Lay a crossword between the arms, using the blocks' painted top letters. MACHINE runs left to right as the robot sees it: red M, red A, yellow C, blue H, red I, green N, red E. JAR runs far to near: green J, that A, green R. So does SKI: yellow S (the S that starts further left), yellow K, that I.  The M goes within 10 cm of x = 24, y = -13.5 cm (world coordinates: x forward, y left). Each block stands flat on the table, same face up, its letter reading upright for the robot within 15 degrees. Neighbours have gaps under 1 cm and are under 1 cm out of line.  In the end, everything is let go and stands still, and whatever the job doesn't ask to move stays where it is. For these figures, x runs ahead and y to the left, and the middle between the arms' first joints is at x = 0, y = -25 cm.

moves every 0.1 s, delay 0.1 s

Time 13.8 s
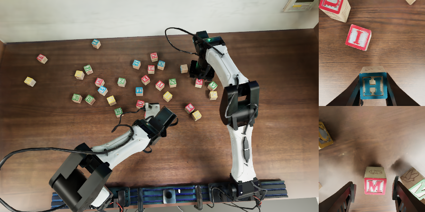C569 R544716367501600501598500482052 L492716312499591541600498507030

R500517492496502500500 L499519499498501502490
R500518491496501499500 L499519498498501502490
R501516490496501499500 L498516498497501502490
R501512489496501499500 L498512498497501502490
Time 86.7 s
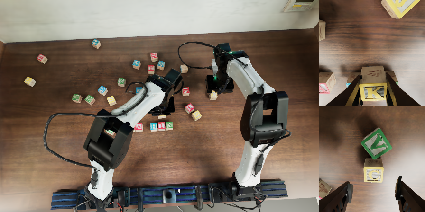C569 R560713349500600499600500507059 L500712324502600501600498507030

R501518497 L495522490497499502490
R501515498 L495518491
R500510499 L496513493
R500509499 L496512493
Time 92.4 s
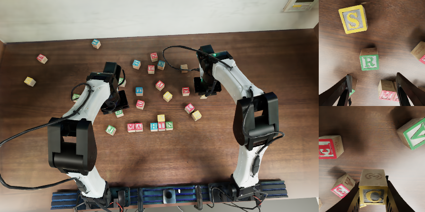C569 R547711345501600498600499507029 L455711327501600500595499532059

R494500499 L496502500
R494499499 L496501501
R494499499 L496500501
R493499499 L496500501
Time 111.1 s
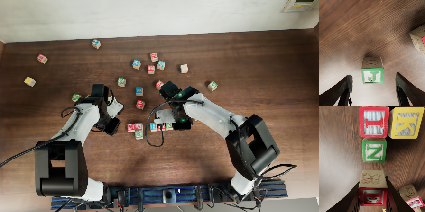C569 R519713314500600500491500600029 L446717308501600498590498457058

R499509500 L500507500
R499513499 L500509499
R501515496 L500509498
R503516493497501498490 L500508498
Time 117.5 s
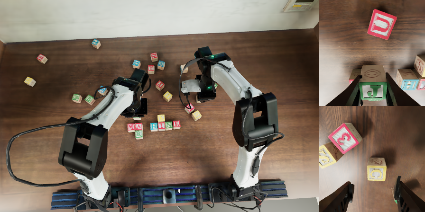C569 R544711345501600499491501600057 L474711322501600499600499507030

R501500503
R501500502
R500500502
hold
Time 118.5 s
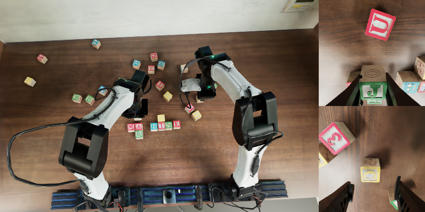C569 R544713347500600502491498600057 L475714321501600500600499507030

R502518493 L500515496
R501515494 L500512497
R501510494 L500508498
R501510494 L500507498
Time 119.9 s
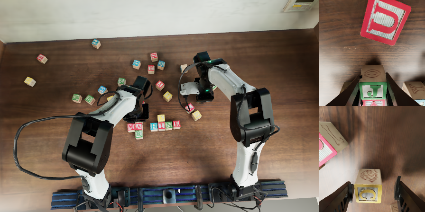C569 R544721347501600500491500600057 L475722320501600499600499507030

R500502497
hold
hold
hold
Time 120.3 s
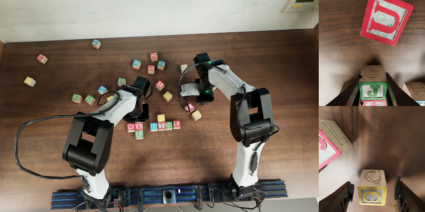C569 R544722346501600499491501600057 L475722320501600499600499507030

R500500500500500501460 L500500500500500500520
R500500500500500501460 L500500500500500500520
R500500500500500501478 L500500500500500500514
R499499500500500500485
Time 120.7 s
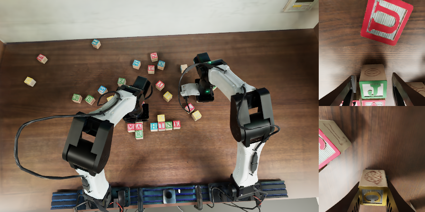C569 R544722346501600499491501600029 L475722320501600499600499508049

R500499500500500500485
R500499500500500500485
R498486506503500501490 L502488506503500499500
R496472512505500502490 L505476512505500498500
R496458512506500502490 L505462512505500498500
R496445514506500502490 L505448514506500498500
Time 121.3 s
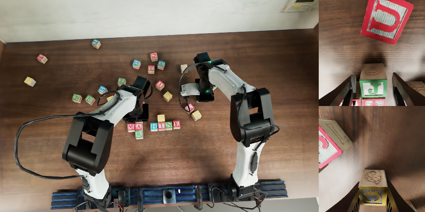C569 R544720346501600498491502600029 L475720320500600497600500508049

R491442510507500502490 L503448516508498497500
R486440508509500503490 L501453519509497497500
R477446500509500503490 L496460518507495498500
R469451495508500503490 L491464517506494498500
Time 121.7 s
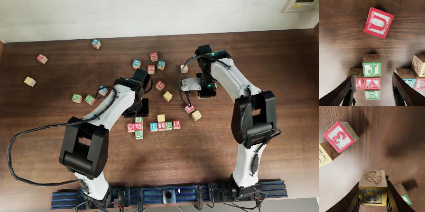C569 R544708346501600498491502600029 L475710322501600498600500509049

R460459489507500503490 L486467520507493498500
R457465487506501503490 L483470521507493498500
R458469485506503503490 L481473521506494498500
R459471484506504503490 L480475521506494498500
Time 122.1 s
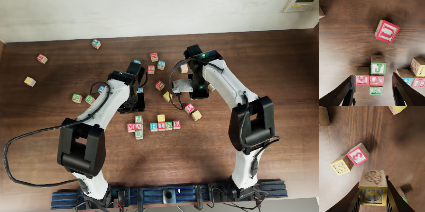C569 R533704341501600499488501599029 L471706325501600500599499515049

R459472483506504503490 L480479521505494499506
R460474481505504503490 L480483520504495499506
R460476480505504503490 L479487520504496499500
R460477480505504503490 L478491519502496500500
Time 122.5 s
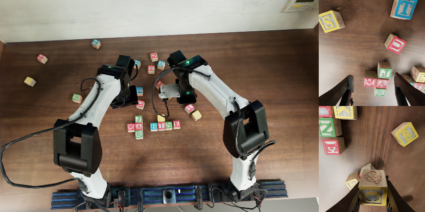C569 R520702334500600500489500599029 L464701331502600503597498524055

R460478480505504503490 L478492518502496500500
R460479480505504503490 L479492519502496500500
R460479481505504503490 L478492519503496500500
R459480482505504504490 L478493519503496500500
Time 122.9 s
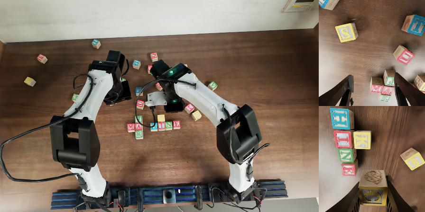C569 R509702327500600500488500599029 L458702334501600503595498530055

R459483482504504503490 L478494518502496500505
R460487482503504503490 L478494518502496500505
R459491481503504502490 L477495518502496500500
R460496480501503501490 L477495518502496500500
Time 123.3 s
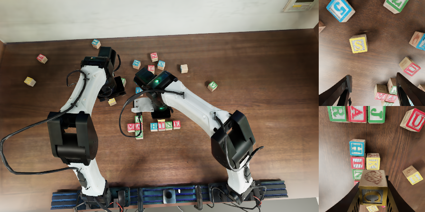C569 R497699320497600502489497599029 L451702339501600503593498536059

R463498481501503501490 L479495517502496500500
R466497484502503501490 L481494516502496500500
R477494490502504502490 L487493512502498500500
R486501495501503500490 L492500507501498500500
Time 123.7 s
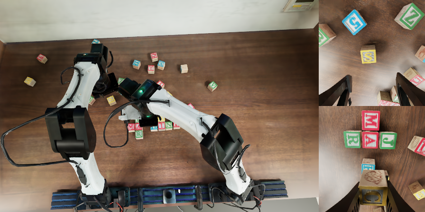C569 R487701314497600502489498599029 L445704343501600503591498541059

R493507499500503499490 L495506504500498500500
R495511499 L496511502499497500500
R495509499 L496511501499497500500
R496508499501501499490 L496511498498497500500
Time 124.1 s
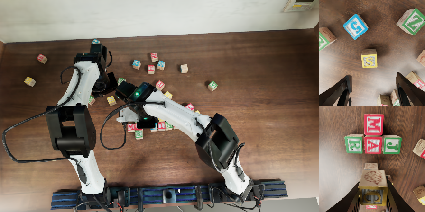C569 R485704314498600501490499600029 L444706344501600503591498542059

R499509497 L496510497498497500500
R499511497499501498490 L496510498498497500500
R499511496 L496510498498498499500
R498511497 L496510498498498499500
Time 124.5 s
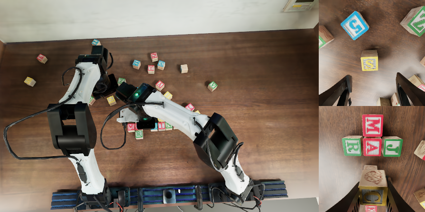C569 R485706313499600500490500600029 L444709343501600501590499544059

R499511497500501498490 L496510497498498500500
R499507497 L497506498
R498505497 L497503498
R498502497 L497501499
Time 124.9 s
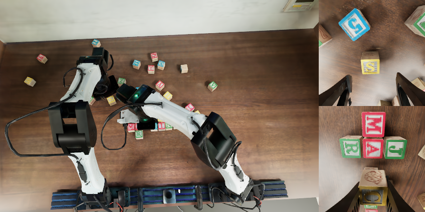C569 R486709313500600500490500600029 L444711343501600500589499545059

R498502498 L497501499
R498502498 L497501499
R498502498 L497501499
R498502497 L497501499
R498501498 L497501499
hold
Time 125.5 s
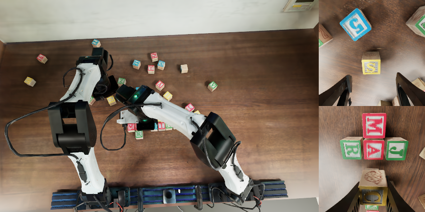C569 R485709312501600499491501600029 L444711343501600500589500545059

hold
hold
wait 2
R500502501 L500504500
R499504501 L500507500
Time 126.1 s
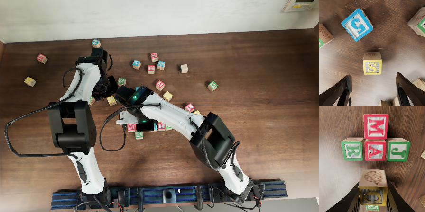C569 R485709312501600500491500600029 L443712343501600499589500545059

R499507500 L499509500
R501508499 L499508500
R502509498 L499507500500501500500
R501509499 L500507501
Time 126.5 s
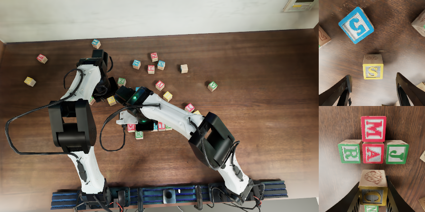C569 R484711313500600500491500600029 L443715342501600499589500546059

R501508499 L500507500
R501506499 L500505500
R502504498
R501502499
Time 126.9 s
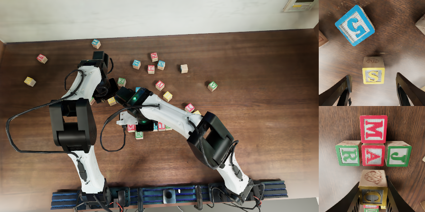C569 R484713313501600500491500600029 L443717342501600499589500546059

R501502499
R501502499
R501502499
hold
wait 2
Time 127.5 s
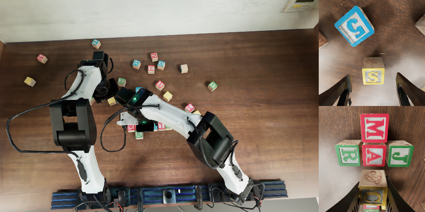C569 R485713313501600500491500600029 L443717342501600499589500545059

R501505499 L500503500
R501509499 L500506499
R501512499 L500509498
R501512499 L500509498
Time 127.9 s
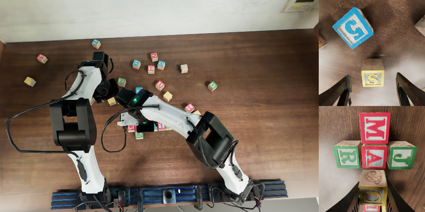C569 R485715312501600500491500600029 L443718343501600500589499545059

R501511499 L500508499
R501508499 L500506499
R500507500 L500506500
R500508500 L500506500
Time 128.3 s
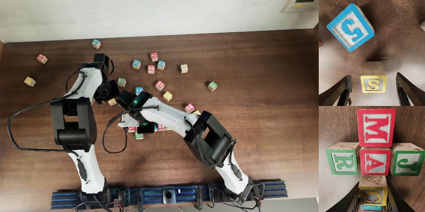C569 R485719312501600500491500600029 L443720342501600500589499545059

R500509500 L500507500
R500507500 L500505499
R500504500 L500503499
hold
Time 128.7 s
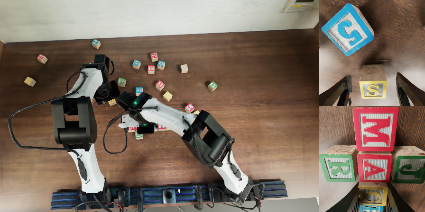C569 R485721312501600500491500600029 L443722343501600500589499545059

hold
hold
R500500500500500500521 L500501500500500500460
R500500500500500500521 L500501500500500500460
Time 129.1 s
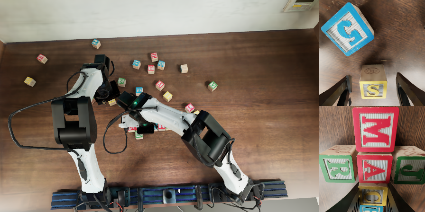C569 R485721312501600500491500600032 L443722343501600500589499545049

R500500500500500500514 L500501500500500500476
L500501499500500500485
L500501499500500500485
L500501499500500500485
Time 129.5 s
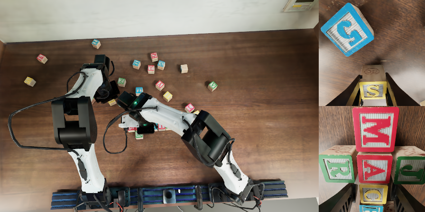C569 R485721312501600500491500600049 L443722343501600500589499545030

R500486500 L500487505502500500490
R499472501 L500474511505500500490
R497458502 L500459512505500500490
R490446507503500505500 L500445515507500500490
R497445508504500506500 L503444516508502500490
R506444507505501506500 L507447514509503500490
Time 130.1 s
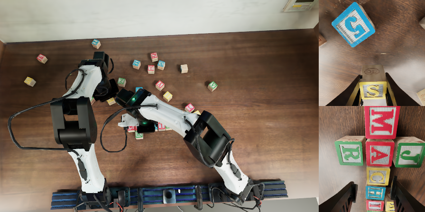C569 R486713311506600497492504600049 L443715342501600496589501545030

R516444507505501506500 L514451512509504500490
R522443510506501507500 L519454510509505499490
R532450511505501506500 L526458508509506499490
R541460509504501504500 L530460506509506499490
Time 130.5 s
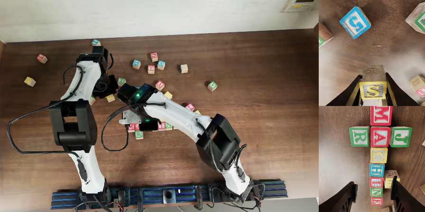C569 R491701312502600499493501600049 L446709342501600497591501542030

R546470506503500502500 L532463505509506499490
R547475504 L532465505509505499490
R547477504503499502505 L532467504508504499490
R546479504503499502505 L532469502508504499490
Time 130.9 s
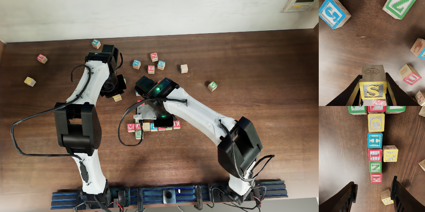C569 R504697312502600499495501600050 L453707341501600497593500535030

R546481504503499502500 L532470503508504498490
R546483505504498503500 L532470502508504498490
R545485505504498503500 L533472501508503498490
R545485505504498503500 L533472500507503498490
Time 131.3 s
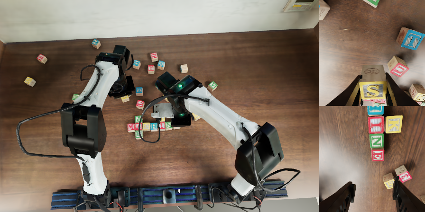C569 R519695313503600499496501600053 L462706340501600498595500530030

R544487504504498503505 L533473499507503498490
R544488504504498503505 L533474500507503498490
R544489504504497502500 L533475500507503498490
R544490504504497502500 L533475501507503497490
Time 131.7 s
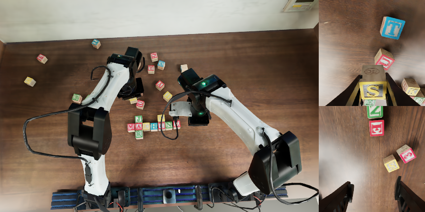C569 R534694314502600499498501600058 L471705338500600498597500525030

R544491503505497502500 L533476501507503497490
R544492502505497502500 L533477502507503497490
R543492502504497502500 L534479501507504497490
R543493502504496502500 L534481501506504497490
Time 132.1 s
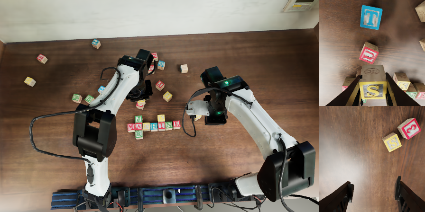C569 R550694315501600500500500600058 L481705336501600499598500519030

R543494502504496501500 L534483500506504497490
R543494501504496501500 L534484501505503497490
R539493502504496501500 L533487501505503498490
R536493501504496501500 L531488502504503498490
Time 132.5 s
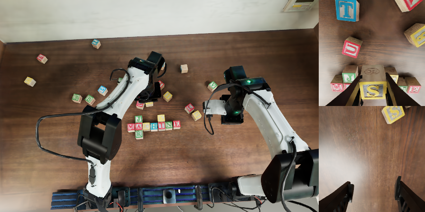C569 R563695316501600501501499600058 L488704334501600500599499514030

R522499500503496501500 L525499499502503499490
R510503499502496501500 L520505498501503499490
R503505498501497502500 L516508498
R502503498 L512507496500501500490
